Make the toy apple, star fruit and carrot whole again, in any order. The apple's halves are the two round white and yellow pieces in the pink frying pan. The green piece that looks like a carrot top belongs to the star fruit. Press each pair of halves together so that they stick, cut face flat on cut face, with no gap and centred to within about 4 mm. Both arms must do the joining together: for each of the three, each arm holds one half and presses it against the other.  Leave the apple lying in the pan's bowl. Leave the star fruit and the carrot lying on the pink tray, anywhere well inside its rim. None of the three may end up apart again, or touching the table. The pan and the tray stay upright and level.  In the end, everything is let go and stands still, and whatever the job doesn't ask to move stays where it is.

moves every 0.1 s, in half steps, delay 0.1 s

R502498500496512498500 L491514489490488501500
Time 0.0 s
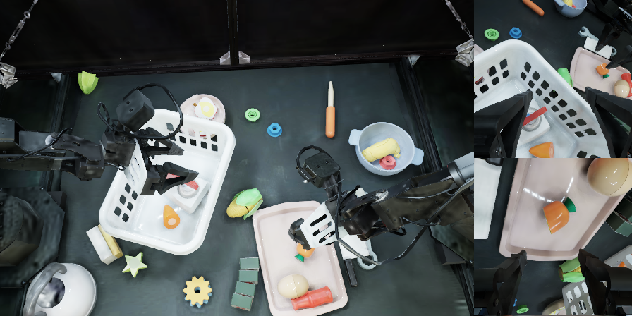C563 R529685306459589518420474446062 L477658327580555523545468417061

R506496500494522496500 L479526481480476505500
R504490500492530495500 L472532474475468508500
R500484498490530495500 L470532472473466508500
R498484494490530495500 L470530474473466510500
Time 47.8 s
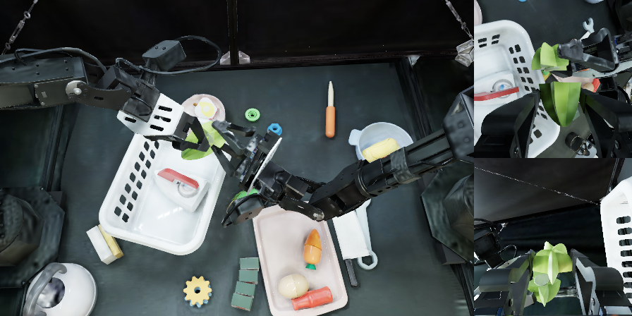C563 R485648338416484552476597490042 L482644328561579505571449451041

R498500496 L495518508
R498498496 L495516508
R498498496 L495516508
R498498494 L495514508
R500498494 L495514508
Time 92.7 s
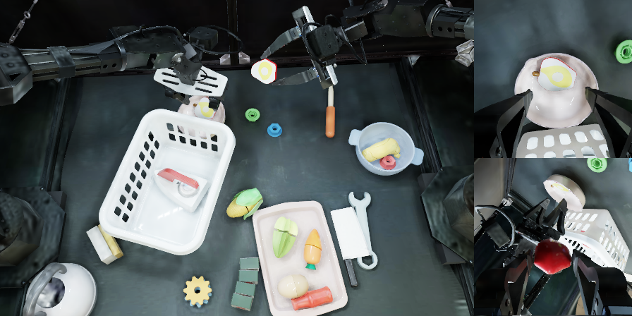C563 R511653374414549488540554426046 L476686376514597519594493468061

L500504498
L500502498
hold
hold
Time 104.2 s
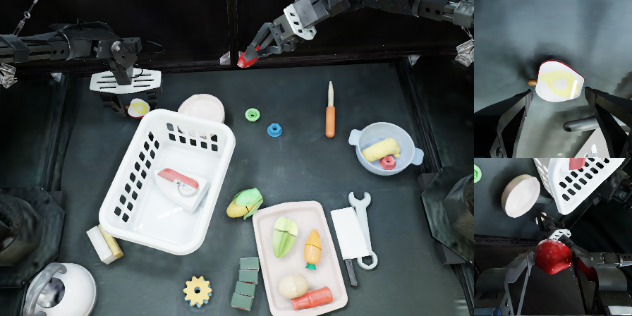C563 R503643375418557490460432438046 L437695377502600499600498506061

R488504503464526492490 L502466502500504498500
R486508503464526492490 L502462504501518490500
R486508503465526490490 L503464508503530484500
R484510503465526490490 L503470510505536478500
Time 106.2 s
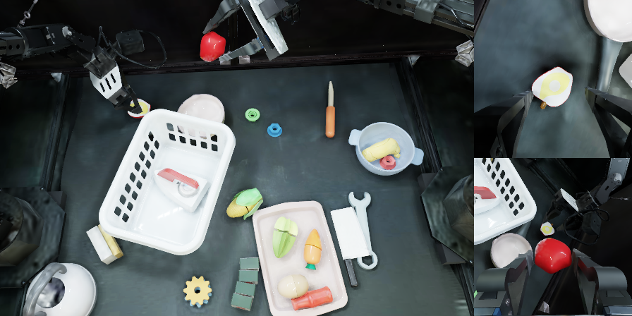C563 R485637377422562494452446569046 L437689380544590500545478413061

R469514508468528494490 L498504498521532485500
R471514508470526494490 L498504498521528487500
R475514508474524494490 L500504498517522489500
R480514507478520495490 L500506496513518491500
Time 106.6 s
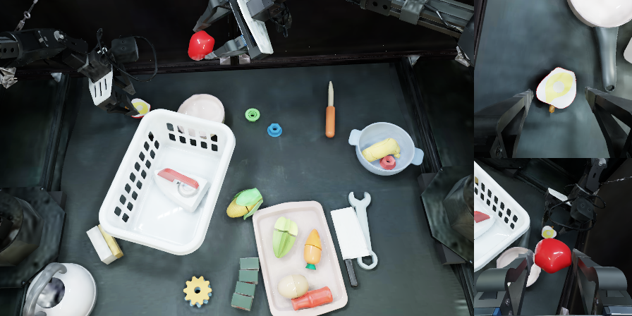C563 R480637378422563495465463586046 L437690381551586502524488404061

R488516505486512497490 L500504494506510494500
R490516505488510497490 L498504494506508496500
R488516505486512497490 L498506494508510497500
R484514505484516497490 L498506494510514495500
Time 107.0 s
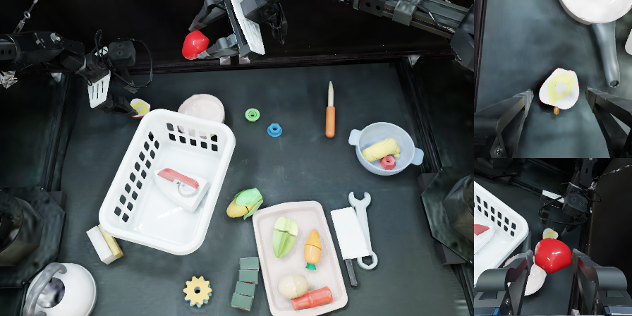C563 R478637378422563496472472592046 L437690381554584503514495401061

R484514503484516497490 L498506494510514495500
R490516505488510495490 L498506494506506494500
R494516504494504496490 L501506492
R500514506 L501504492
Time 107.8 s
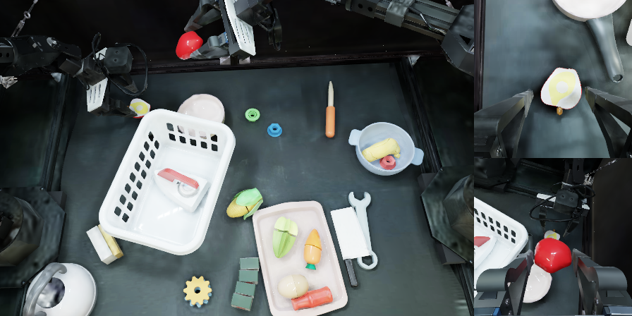C563 R475638378423564496479480596046 L437691381557582505507501400061

R502506502
R502504502
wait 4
L500506502498500502500
L500514502
R502504502 L500514500
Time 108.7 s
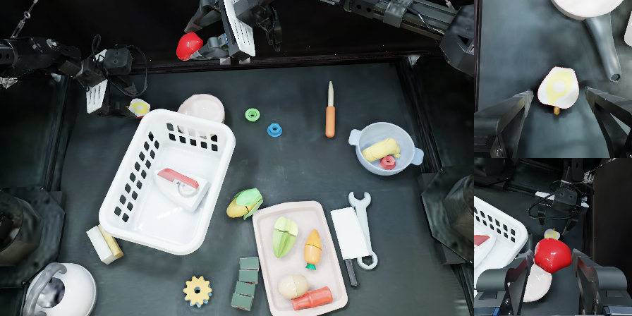C563 R475639378423564497479480596046 L436691381557582504507500400061

L502516502
L502518502
L502516500
L502516498
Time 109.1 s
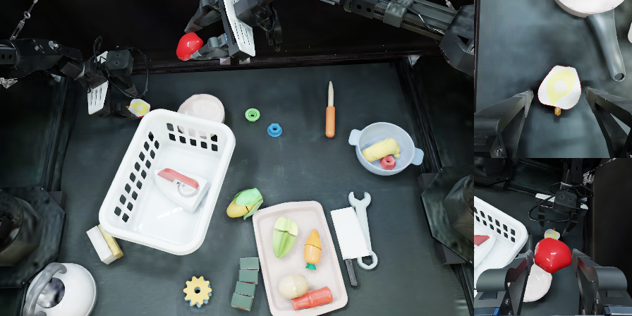C563 R475639378423564497479480596046 L436693381557582505508500400061

L502518498
L500518498
L500518496
L500514496
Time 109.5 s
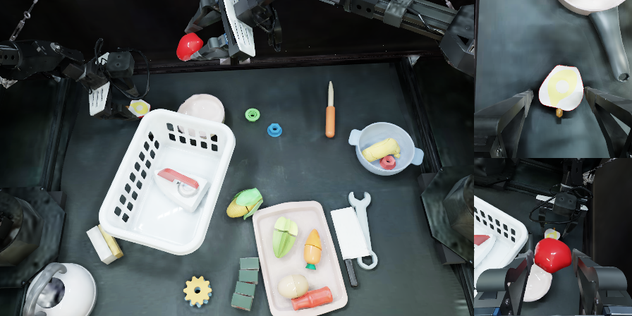C563 R475639378423564497479480596046 L436695381557582505508501400061

L500510496
L500510496
L500508496
L500506496
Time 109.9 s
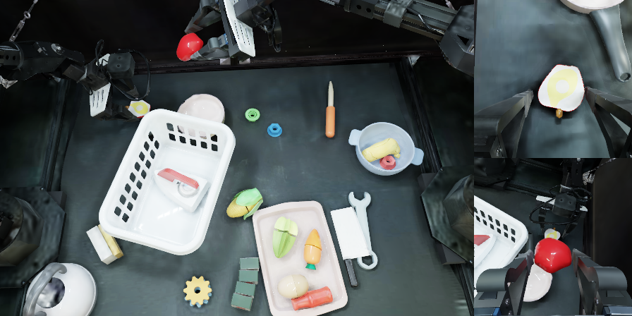C563 R475639378423564497479480596046 L436695381556582505508500400061

L500504496
hold
hold
hold
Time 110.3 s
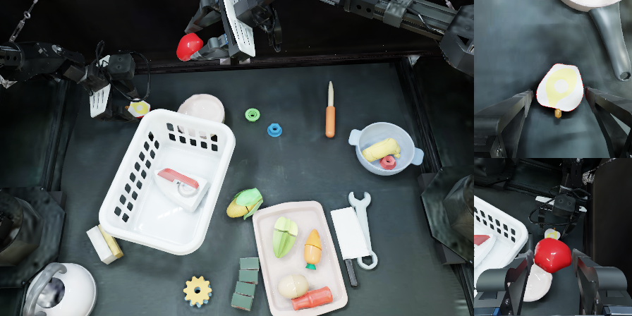C563 R475639378423564497479480596046 L436696381556583504507500400061

hold
L500500500500500500495
L500500502500500500495
L500500502500500500490
L500500500500500500490
L500498500500500500490
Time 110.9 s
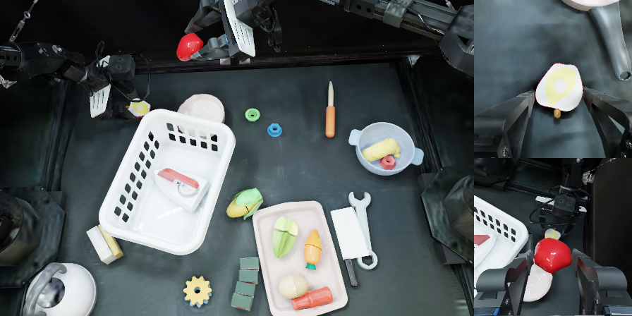C563 R475639378423564496479480596046 L436696381556583504507500400052

L500498500500502500490
L500498500500500500495
L500498500500500500495
L500500500500500500495
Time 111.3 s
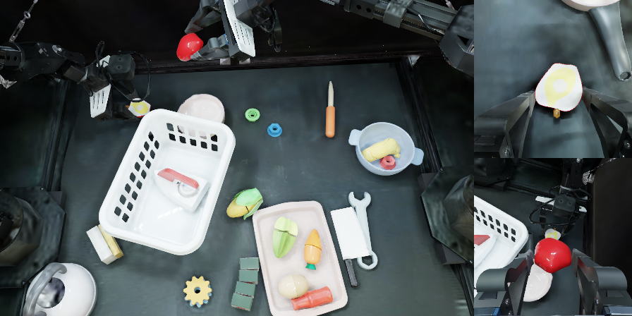C563 R475639378423564496479480596046 L436696381556583504507500400051

L500498502500500500505
L500498502
L500500500
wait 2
R500500494498504500490 L504468502508498497500
R501500488494506502490 L506438504514496495500
R503500488494508502490 L508426503517494493500
R501490484496506502490 L522426500513494487500
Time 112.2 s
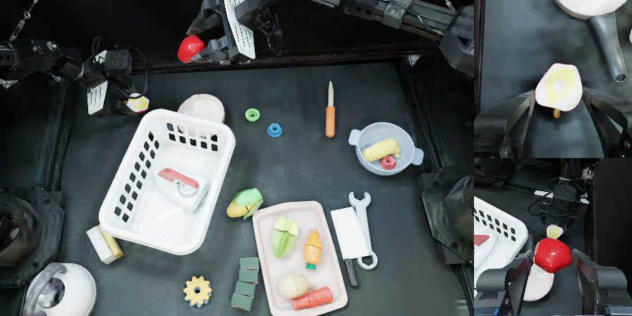C563 R475641379424565497482483597046 L437690382558581508509504400051

R501482482496506504490 L536428498507494480500
R501476478498506504490 L548426499506494476500
R501476484 L536448498503496482500
R503476484500504504490 L542450495503498482500
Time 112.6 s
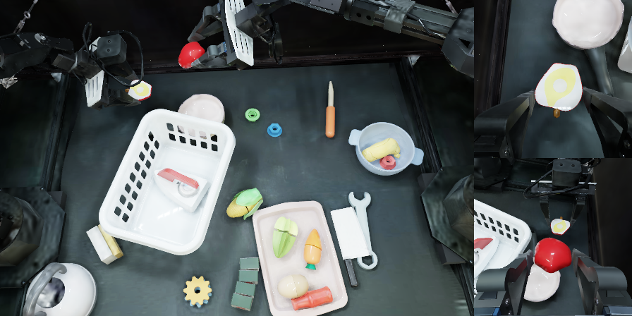C563 R475643377424565498486487598046 L442679382565575514512508401051

R503476484498504504490 L553444494501500480500
R503476482496506504490 L563432492504502476500
R501476484498504504490 L548446497503502482500
R503478484498504504490 L551450491503504482500
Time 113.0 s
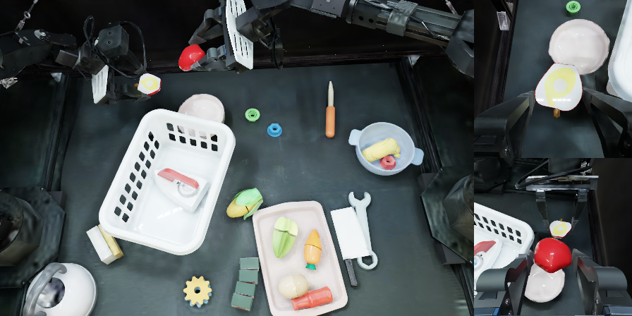C563 R476643375424565499490490599046 L449671380572567514513507401051

R503476482498506504490 L557448484503506482500
R503478482498506504490 L566442476503508480500
R501476484500504504490 L553452482503508486500
R503478486500502506490 L543460485503508488500
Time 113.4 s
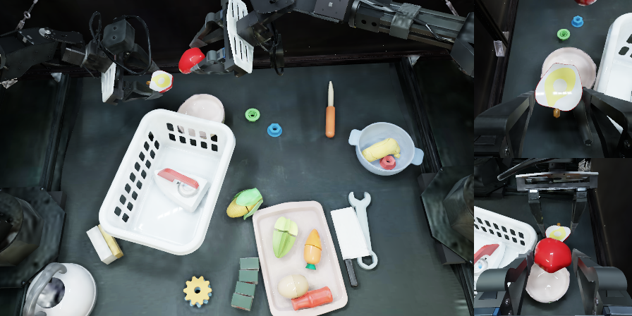C563 R476643373424565500494493600046 L458664376579561511509506401051

R503478488500502504490 L539464487503506488500
R503480488498504504490 L539466487503506488500
R503478486 L535468488503506490500
R501478486 L529472492503504492500
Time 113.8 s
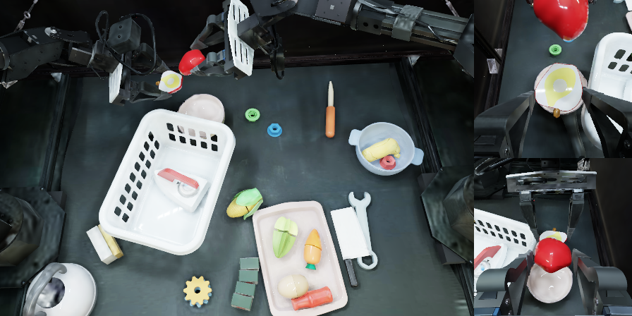C563 R476643373423564500496495600046 L464661373582557508506505400051

R501476488 L524474496503504492500
R501478490502500504490 L522476498502502494500
R503476492 L520478497502502494500
R503476490500502504490 L520478495502502494500
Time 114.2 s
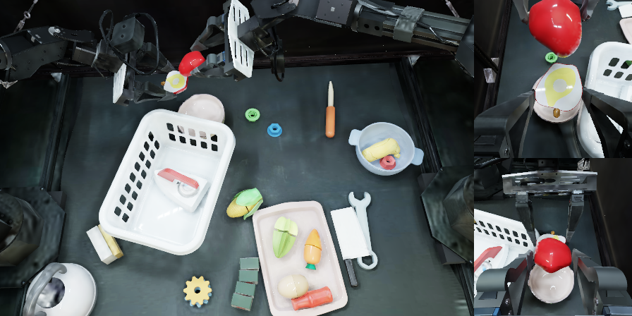C563 R476643372423564501497495600046 L467659371583555506504505400051

R501478490 L520478495502502494500
R501484492 L518476499502502494500
R500488494 L514480501502500494500
R502488496 L510482505
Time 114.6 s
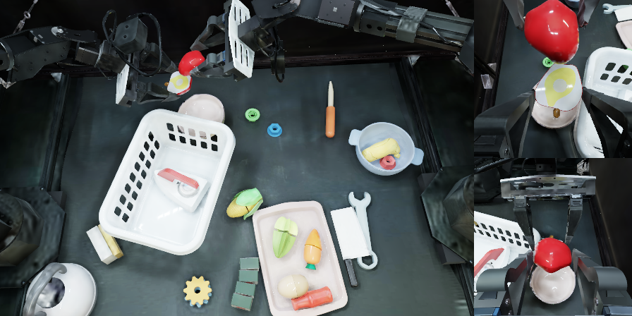C563 R476642371423563501498496600046 L468658370584554505502506400051

R500490496 L508484505
R500494496 L508486503
L506488502
L506490504
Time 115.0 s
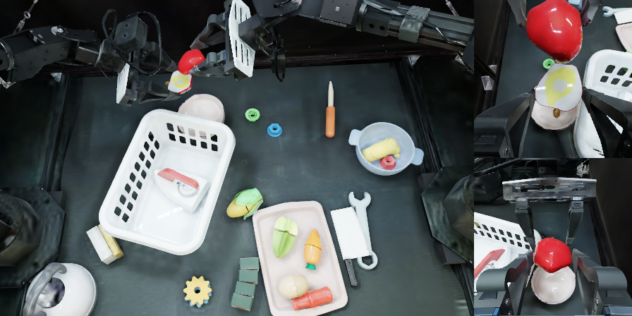C563 R476640371422563501498496600046 L469657370585553505503505400051

L504492504
L502494502
hold
hold
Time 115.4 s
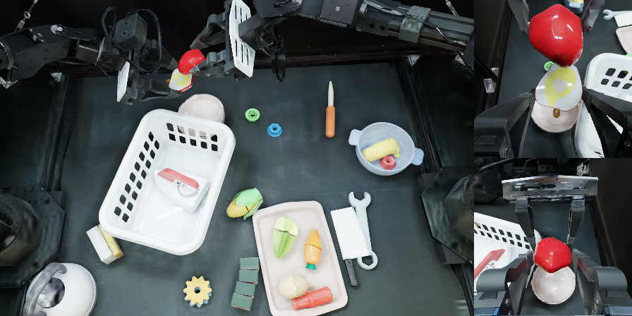C563 R476640371422563501498496600046 L470655371585552506503506400051

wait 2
R492504499 L508496501
R486508499 L514494499
R482512501 L516492499
R482510503 L512498499
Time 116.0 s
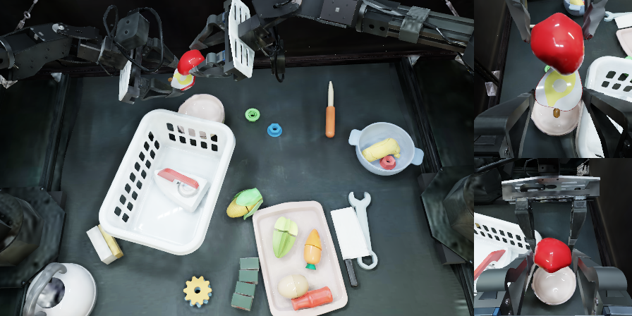C563 R476640370422563501498495600046 L471654370585552506502507400051

R482518505 L510498503
R481520507 L510500503
R480522507 L512500503
R480522505 L514500501
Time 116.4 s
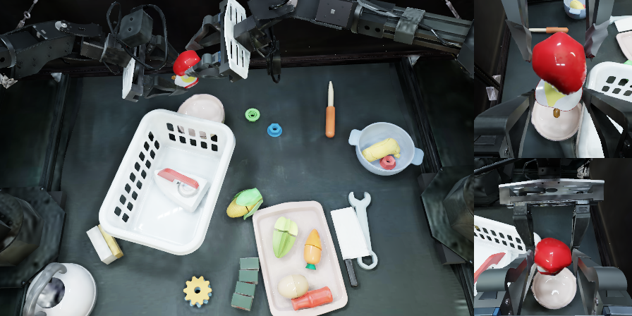C563 R474640370422562501498495600046 L473652371586551506502508400051

R482518505 L510504501
R488516505 L504508500
R492514505 L500510500
R492514505 L500510502
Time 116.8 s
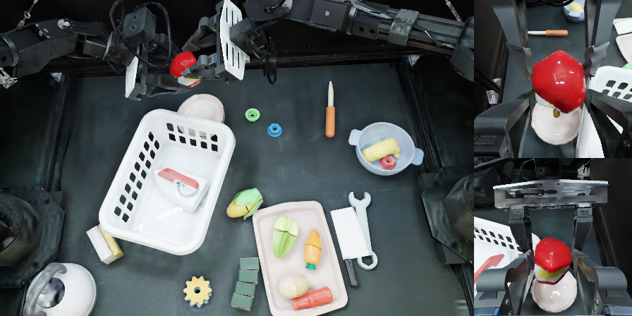C563 R473641370422562501498495600046 L475651370586551506502508400051

R492516505 L500510502
R492516505 L500510502
R496510504 L500508500
R498504502 L500506500
hold
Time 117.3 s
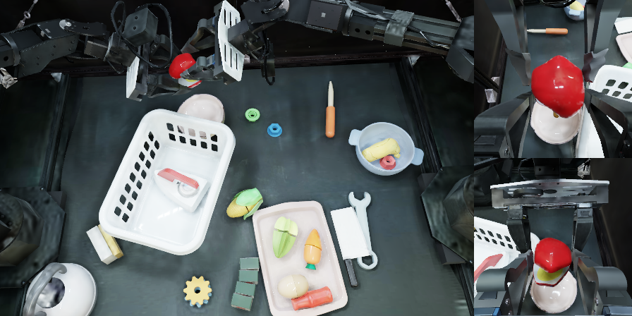C563 R472643370422563501498496600046 L475652371585552506502507400051

hold
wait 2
R500502500 L500498500500502500490
R502502500
R502502498 L498496502
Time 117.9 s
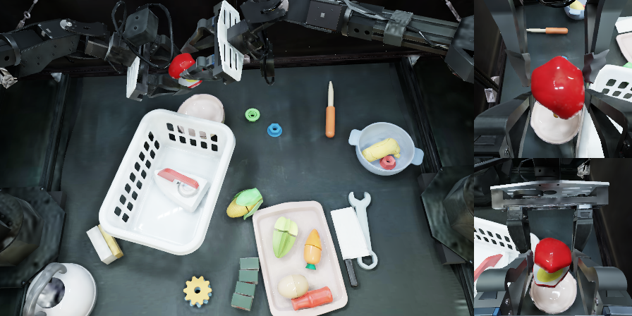C563 R472643371422563501498495600046 L475653371585552505502507400051

R502508496 L496496502
R504510496 L496494502
R506510496 L496492502
R506512496 L496490504
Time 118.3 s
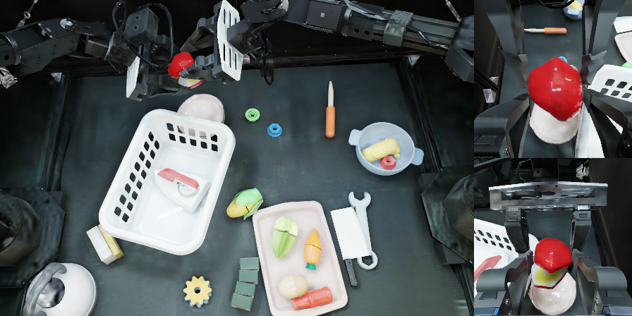C563 R471643371422562502498495600046 L475652370585553504501506400051

R508514497 L494490504
R508516497 L494488504
R508516499 L494486504
R508510499 L494484504
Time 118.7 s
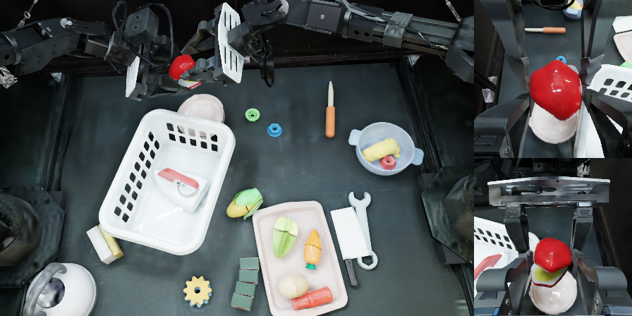C563 R472644371422562502498495600046 L475652370585553504501505400051

R508508499 L494486504
R508508499 L494488506
R506508500 L494490506
R504502498 L494490506
